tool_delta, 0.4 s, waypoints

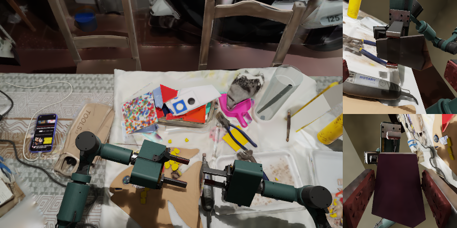R 93 701 183, -98 3 22, -6 91 -40, 40. L 26 688 193, 96 15 -23, -13 -48 -87, 83. Camera 848, -1 87 50, 100 2 0

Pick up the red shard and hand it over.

R536497399453508487460 L488482458521458503498
